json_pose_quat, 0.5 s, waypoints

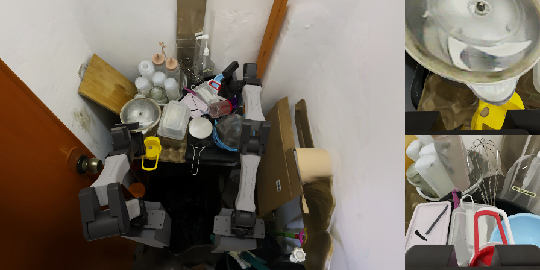R 586 -91 167, 40 76 -51, 86 -50 -8, 9. L 286 244 103, 70 -3 -71, 11 -98 15, 26. Camera -130 -50 992, 50 3 -87, 8 -100 2
{"right": {"position": [0.586, -0.091, 0.167], "rotation": [0.278, -0.763, -0.413, -0.412], "gripper": 0.009}, "left": {"position": [0.286, 0.244, 0.103], "rotation": [0.047, 0.921, 0.078, 0.379], "gripper": 0.026}}

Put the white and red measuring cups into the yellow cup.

{"right": {"position": [0.586, -0.091, 0.181], "rotation": [0.268, -0.758, -0.415, -0.426], "gripper": 0.000}, "left": {"position": [0.287, 0.244, 0.105], "rotation": [0.047, 0.920, 0.077, 0.381], "gripper": 0.025}}
